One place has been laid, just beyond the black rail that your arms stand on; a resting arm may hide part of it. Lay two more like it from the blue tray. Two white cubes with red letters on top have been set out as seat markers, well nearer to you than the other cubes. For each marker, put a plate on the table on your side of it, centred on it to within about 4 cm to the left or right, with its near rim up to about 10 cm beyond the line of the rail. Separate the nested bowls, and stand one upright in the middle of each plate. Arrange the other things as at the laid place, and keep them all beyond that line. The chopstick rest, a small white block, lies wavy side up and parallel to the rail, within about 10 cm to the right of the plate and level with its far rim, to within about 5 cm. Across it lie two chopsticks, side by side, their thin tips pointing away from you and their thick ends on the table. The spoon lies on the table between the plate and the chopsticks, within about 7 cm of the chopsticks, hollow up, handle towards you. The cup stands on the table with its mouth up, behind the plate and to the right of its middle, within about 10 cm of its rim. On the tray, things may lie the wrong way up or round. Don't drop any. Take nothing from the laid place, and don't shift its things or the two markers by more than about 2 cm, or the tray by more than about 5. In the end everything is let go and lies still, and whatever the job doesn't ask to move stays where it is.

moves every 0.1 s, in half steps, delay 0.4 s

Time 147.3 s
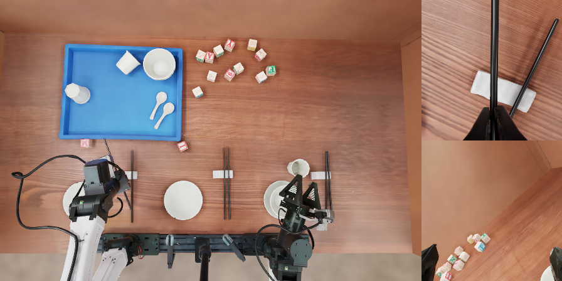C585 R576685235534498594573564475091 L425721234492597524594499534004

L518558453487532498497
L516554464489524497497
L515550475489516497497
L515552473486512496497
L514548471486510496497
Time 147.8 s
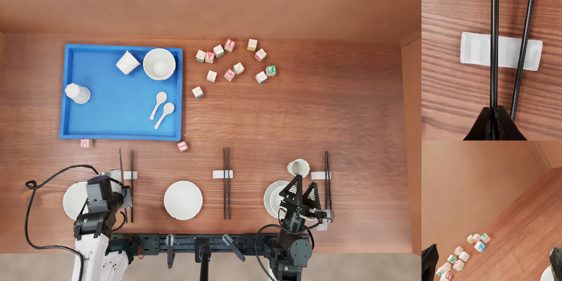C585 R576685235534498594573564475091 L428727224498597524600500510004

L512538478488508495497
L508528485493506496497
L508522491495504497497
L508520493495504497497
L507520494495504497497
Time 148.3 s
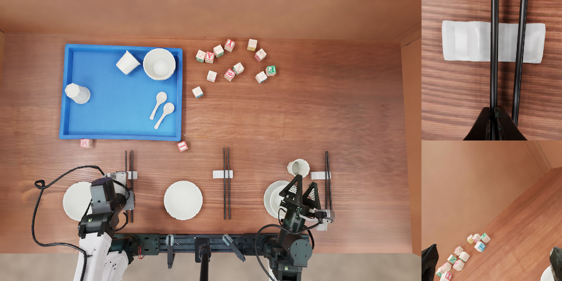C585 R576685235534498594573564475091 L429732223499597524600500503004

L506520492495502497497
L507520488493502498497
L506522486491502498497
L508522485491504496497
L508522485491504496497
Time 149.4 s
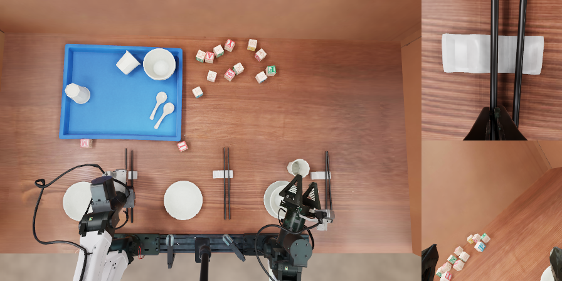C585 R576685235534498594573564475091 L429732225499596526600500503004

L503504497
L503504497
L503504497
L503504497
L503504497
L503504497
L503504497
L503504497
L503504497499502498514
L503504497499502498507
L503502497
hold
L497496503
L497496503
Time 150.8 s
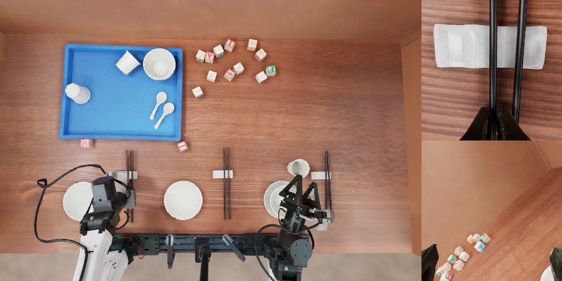C585 R576685235534498594573564475091 L429734224500597524600499502010

L497496503
L496482514507500502500
L495466526513498502500
L494446529513498502500
L494428529513498502500
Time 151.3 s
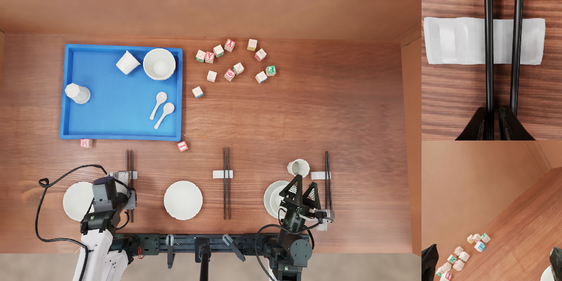C585 R576685235534498594573564475091 L430734223501597524600499501011

L493396533514486498500
L493376533512474492500
L503364553512462484500
L510364568508456479500
L519382592507452475500
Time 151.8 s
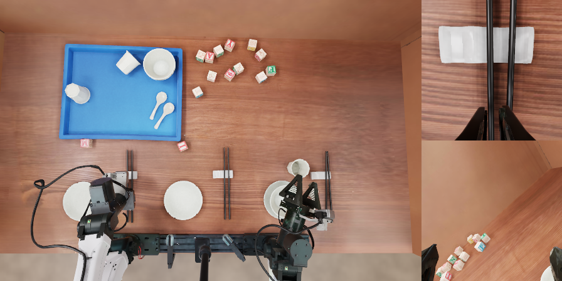C585 R576685235534498594573564475091 L430728223501597525600499501011

L526402609507450475500
L527432607506452477500
L526452597502456479500
L522466589503460480500
L515474566502470487500
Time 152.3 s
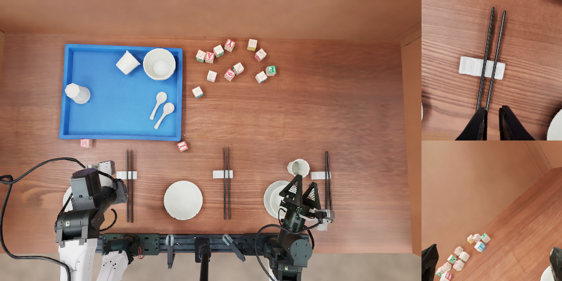C585 R576685235534498594573564475091 L431704235505596529597489520011

L514478569504470486500
L517480580506470486500
L520480596506468486500
L517484572503474489500
L515484573505472488500
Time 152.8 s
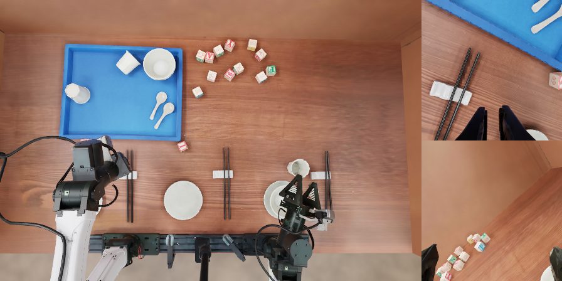C585 R576685235534498594573564475091 L436698251509595530589479540011

L516484583504470486500
L520484596506468486500
L515488573505474488500
L517488572504474486500
L518486582504472486500
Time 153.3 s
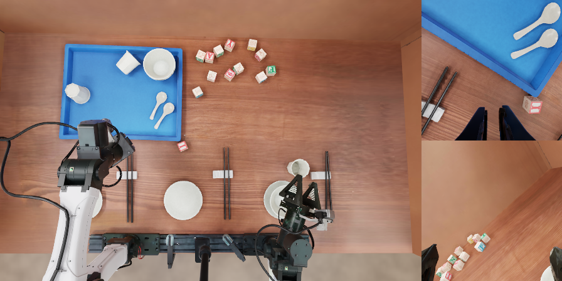C585 R576685235534498594573564475091 L440697265511594532580473553011

L522488596504468484500
L516492570503474489500
L516492570502472487500
L517488580502472487500
L521492594502468485500
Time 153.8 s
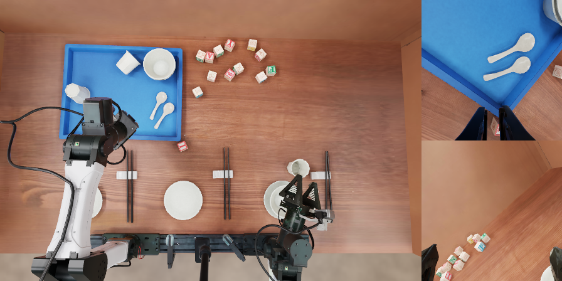C585 R576685235534498594573564475091 L443696281513592536569466563011

L515500566500474487500
L515502566500474487500
L516500575502472487500
L521502592502470485500
L518508561499476488500
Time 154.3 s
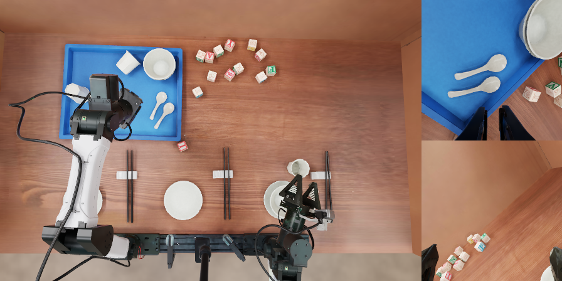C585 R576685235534498594573564475091 L447696296514591539556460572011

L515520558499474488500
L514522556499474488500
L513522557499476490500
L508536533496480493500
L505540517494486495500
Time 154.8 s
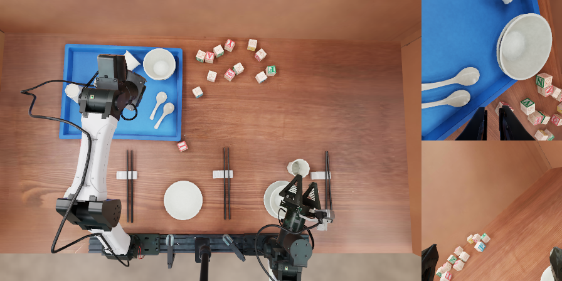C585 R576685235534498594573564475091 L450697309515590542543456579011

L501536512495488497500
L500540506494492500500
L499538504494492500500
L499538504494494500500
L499542504494494500500
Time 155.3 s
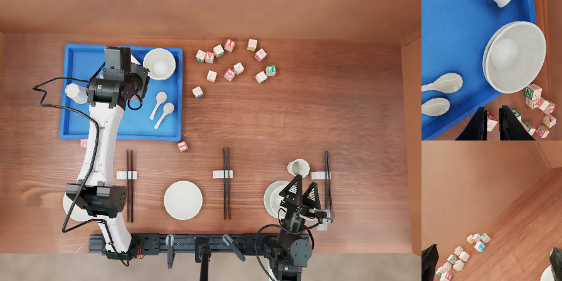C585 R576685235534498594573564475091 L452701317516589543532454583011

L500546506494496502500
L499550504492496502500
L499550504492496502500
L501544502492496502500
L500536500494496502500
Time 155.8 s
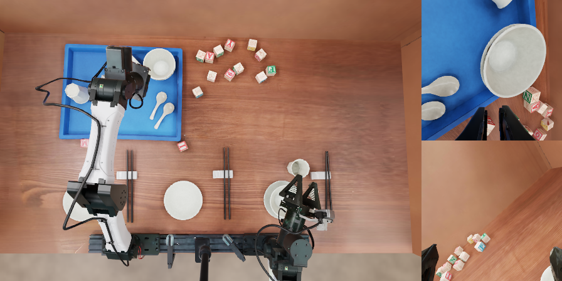C585 R576685235534498594573564475091 L452703318516589544530454583011

L500532500494496502500
L499528498494496500500
L498526499494496502500
L498526499494496502500
L498524499494496502500
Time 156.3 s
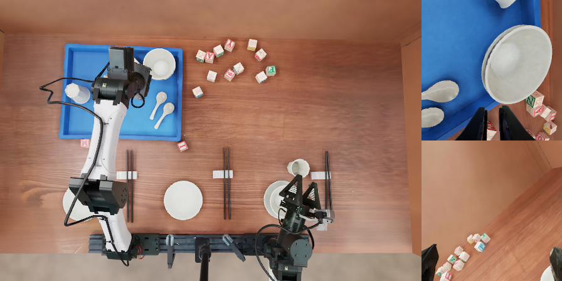C585 R576685235534498594573564475091 L452707319516589543530454583011

L500516500
L500506500
hold
L496494501
L496494501
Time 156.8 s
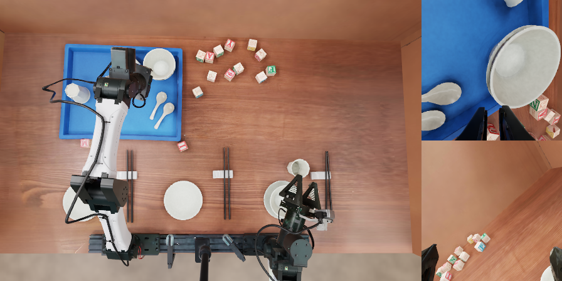C585 R576685235534498594573564475091 L453710319516590541529456585011

L496494501
L496494501
L499494502
L499494502
L499494502
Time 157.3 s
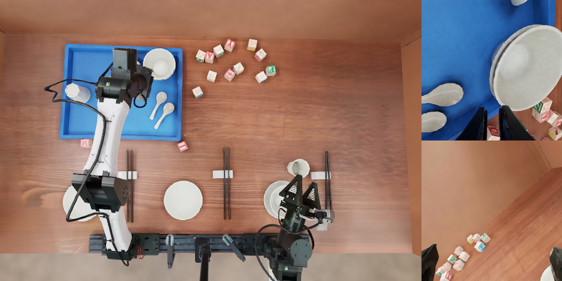C585 R576685235534498594573564475091 L453711319515590540529457585011

L499492502
L503508510504500499523
L505522515504500499523
L505532517502500499511
L505544511
L505544511
L506530513
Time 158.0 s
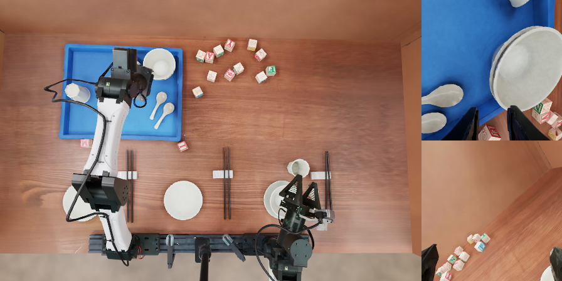C585 R576685235534498594573564475091 L453710319515590542529456585028

L507516517506502498500
L507510517506502498500
L507518510
L509524508
L509522508
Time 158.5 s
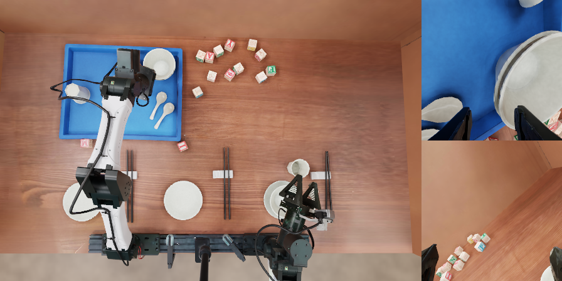C585 R576685235534498594573564475091 L453717321515590540529457586033

L507512508
L507502508
L507500508
L506500507
L506500507
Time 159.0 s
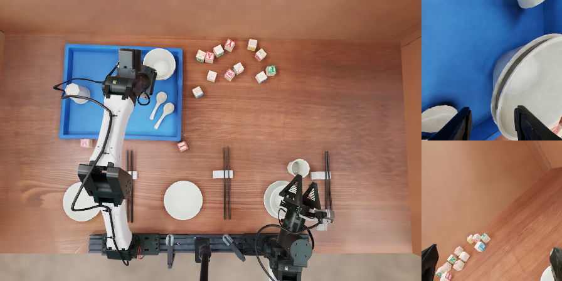C585 R576685235534498594573564475091 L453720322515590541529457585033

L506502505
L505502503
L502502501
hold
hold
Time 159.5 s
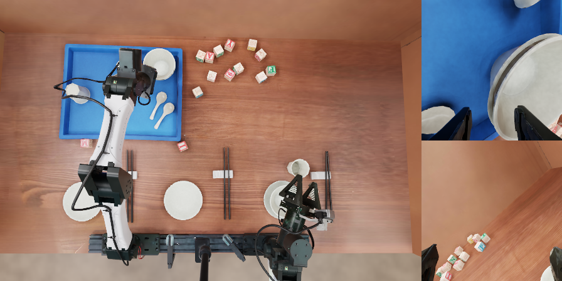C585 R576685235534498594573564475091 L453719323515590542529456585033

hold
hold
L500500500502500499467
L500500500502500499467
L498504494498500501490
L500504492
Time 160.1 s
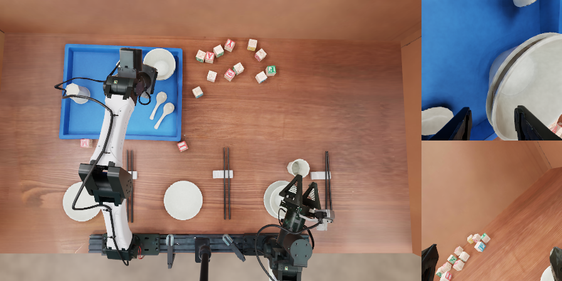C585 R576685235534498594573564475091 L454720323515590542529455585033

L500504494
L498504494
L498504494
L500504494
L500502494
L500504494
L500504494
L500502494
L500502494
L499502496
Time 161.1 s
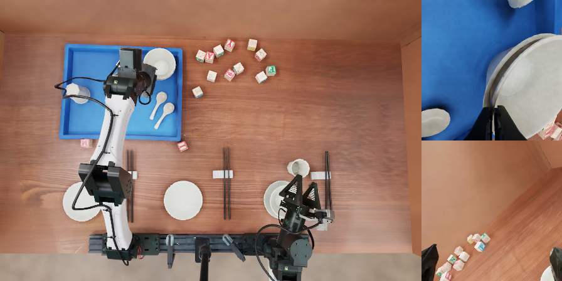C585 R576685235534498594573564475091 L454719324515589543529454584004

hold
L502478506504500499497
L500454515508500500497
L501434512506500500497
L501416510506500500497
L502406520516500497497
L502404529524500497497
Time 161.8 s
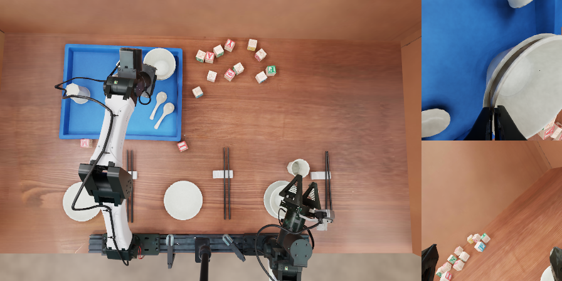C585 R576685235534498594573564475091 L454719324515589543529454584004

L502418520518500499497
L500418515516500499497
L501412518520500498497
L502414520520500498497
L503412516520500498497
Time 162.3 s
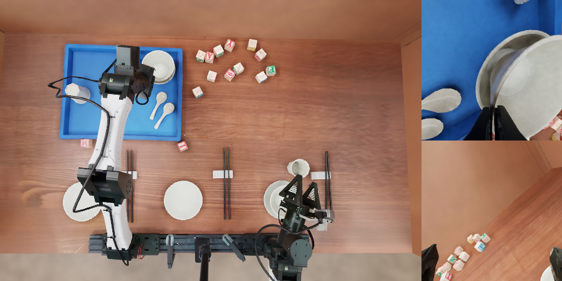C585 R576685235534498594573564475091 L453714320515592537530460587004

L502410514520500498497
L501412518522500498497
L504414520522500498497
L502414520522500498497
L502416522522500498497
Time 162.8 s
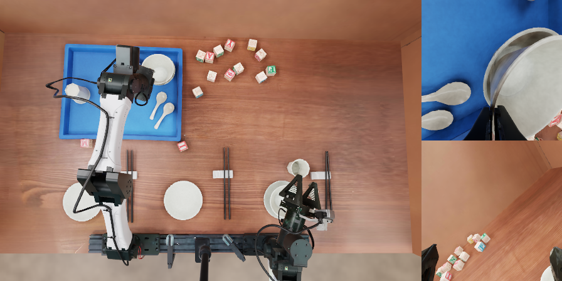C585 R576685235534498594573564475091 L453713317514593534530464588004

L502416522522500498497
L502416522522500498497
L502420522522500498497
L501436518518500499497
L501464512512500499497
L500494508
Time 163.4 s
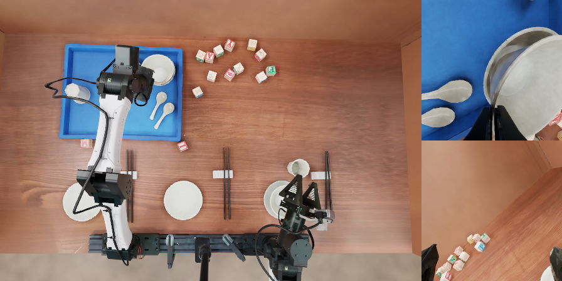C585 R576685235534498594573564475091 L453711317514593534530463588004

L501514502
L500518500
L500518500
L500518500
L500518500
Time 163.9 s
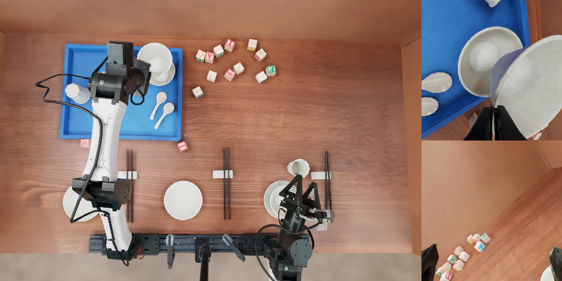C585 R576685235534498594573564475091 L453700320515589544529454584004

L499518498
L499518498
L499518496
L499518496
L499518496
L499516498
L499514498
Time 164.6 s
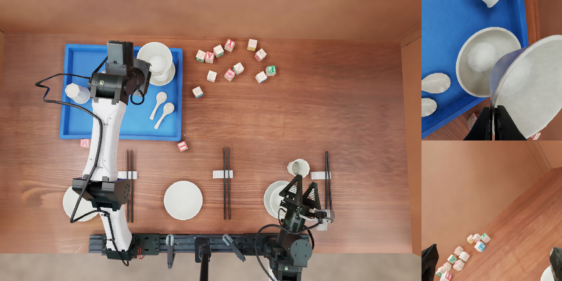C585 R576685235534498594573564475091 L453700320515588544529453583004

L499512498
L499510498
L500510500
L500506500
hold
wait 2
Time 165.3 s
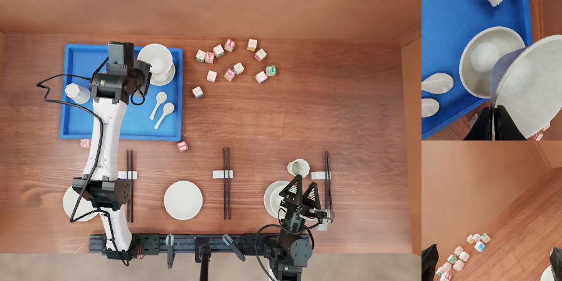C585 R576685235534498594573564475091 L453701320515589543529454584004

hold
L501510481496504501497
L501524462492508500497
L505510432494520500497
L509464422506530498497
L509432433512528497497
L511438432512532497497
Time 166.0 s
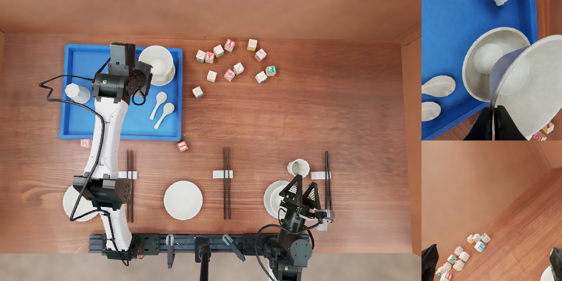C585 R576685235534498594573564475091 L453707318515591539530458586004

L515450429511534495497
L516460412507538496497
L520458411508542493497
L522456412510542493497
L523458416510542493497
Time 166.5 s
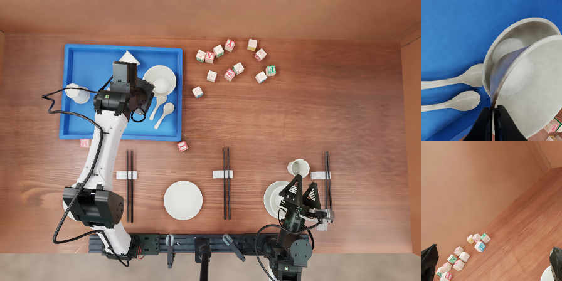C585 R576685235534498594573564475091 L454711304519592534541461582004

L523460416511542495497
L523462416511544495497
L525464415512544492497
L525462415512544492497
L525464415512544492497
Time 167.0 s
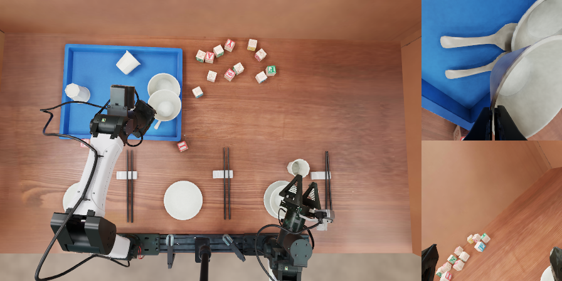C585 R576685235534498594573564475091 L456711285527593526558462572004

L527466415512544490497
L526468411510544491497
L525472409510544491497
L525472409510544491497
L525474409508544491497
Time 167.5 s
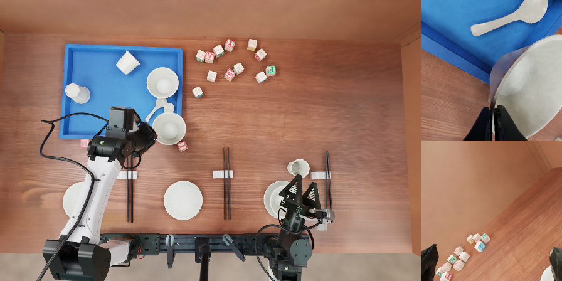C585 R576685235534498594573564475091 L459711268534592519573461556004

L525476409508544491497
L526480411507544490497
L524482412507544490497
L524486410507542490497
L524488410507542490497
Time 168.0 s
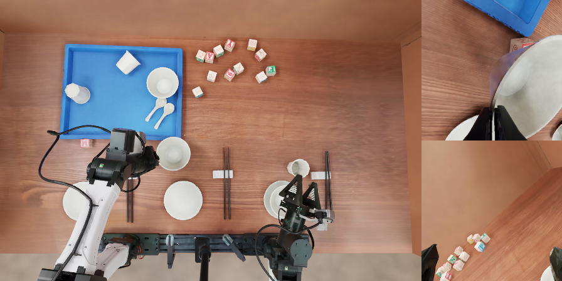C585 R576685235534498594573564475091 L461710249539592510584461537004

L524492410507542490497
L524498412505542488497
L522502412503540489497
L519516423501536489497
L517524439501532489497
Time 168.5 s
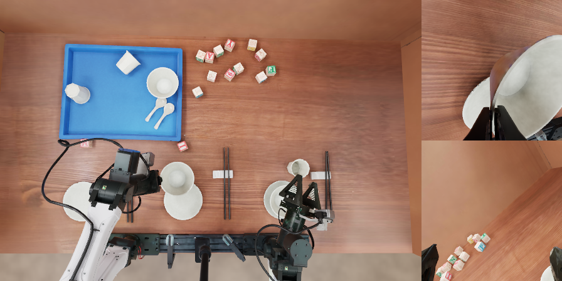C585 R576685235534498594573564475091 L464711231541591501590459515004

L514526448497528490497
L512524469501518489497
L512520484501512489497
L511516488500508492497
L511514488498506492497
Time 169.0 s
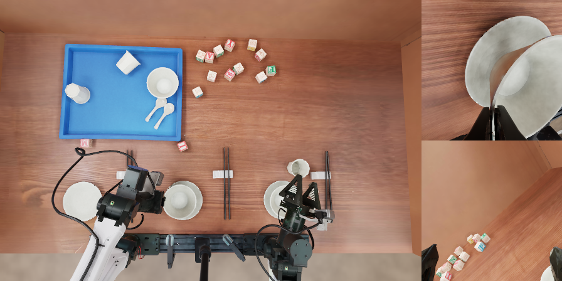C585 R576685235534498594573564475091 L465716216540591489591459496004

L509514487496504493497
L507510490498504494497
L505508496501504496497
L504504501503502497497
L506502505505502496497
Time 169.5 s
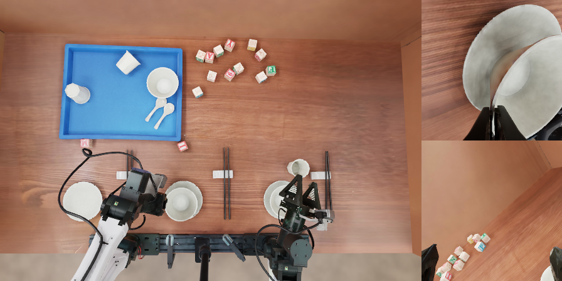C585 R576685235534498594573564475091 L467720214542590490589457490004

L503502503
hold
L501502496
L501502496
L501502496
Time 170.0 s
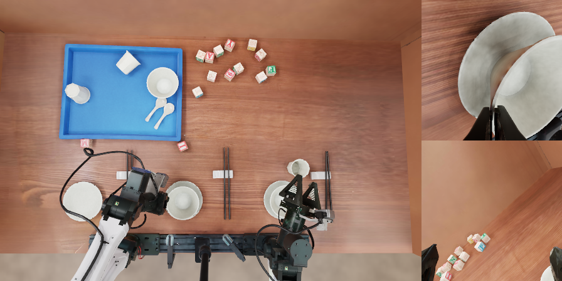C585 R576685235534498594573564475091 L468721216545589492588455487004

L501502496
L499502496
L499502496
L499500496
L499500496
L499500496
L499500496
L499500496
hold
L499500496498500501531
L499500498500500500531
L501498504502500499518
L502496506
L501496504
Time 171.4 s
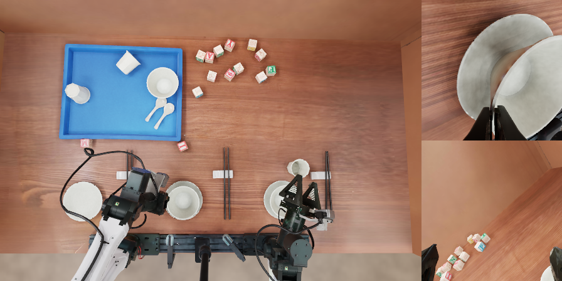C585 R576685235534498594573564475091 L468721216545589492588454487010

L501496504
L501482516506498498500
L498468530512496497500
L492444536513496496500
L487424539516494497500
L487414554514480498500
L491414567508466498500
L489430584504458499500
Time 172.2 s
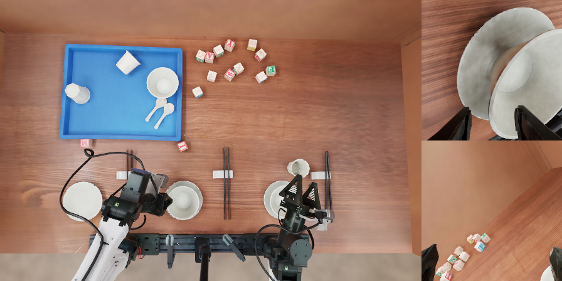C585 R576685235534498594573564475091 L467720215545589491588454487033

L488446595500454500500
L487466585496458501500
L486476586496456501500
L484478594499454502500
L484480594501456502500
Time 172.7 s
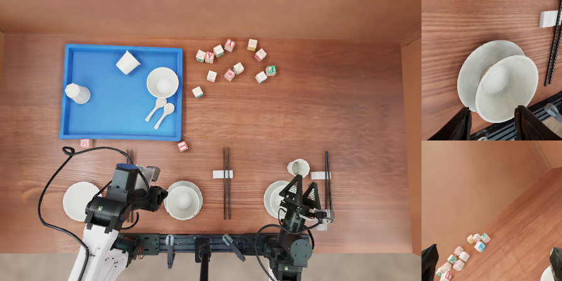C585 R576685235534498594573564475091 L466706224547588502588453496033

L483484597499456502500
L481488599499454502500
L481490597499456502500
L478492596499454502500
L477492600500454500500
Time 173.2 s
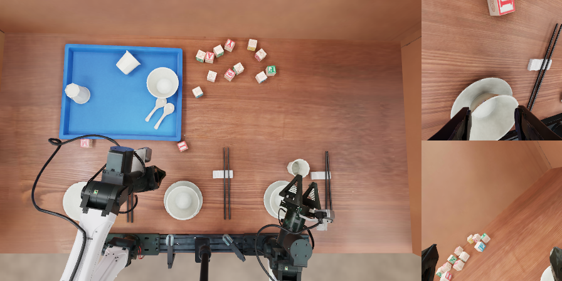C585 R576685235534498594573564475091 L465702239546588511586453518034

L478492596501456502500
L478494596498454501500
L478494602501452502500
L476494597501454502500
L474496597499454502500
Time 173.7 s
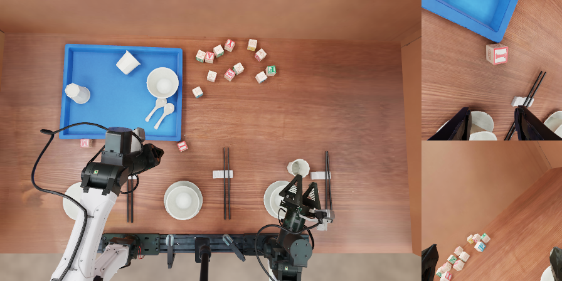C585 R576685235534498594573564475091 L463701256542588521580453538034

L474494602501452502500
L474496597501454502500
L474496597500452500500
L476496603500452500500
L477498599501454502500
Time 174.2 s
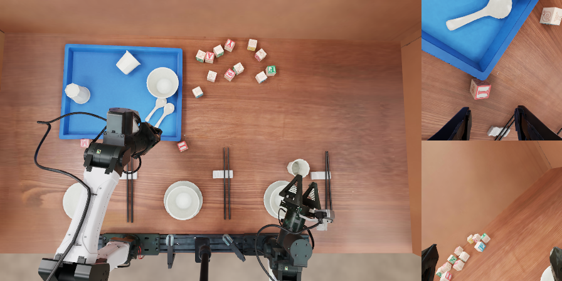C585 R576685235534498594573564475091 L462701272537589529569454555034

L477502599501452502500
L477504599501452502500
L479504592499454502500
L476510590499452502500
L476512595499452502500
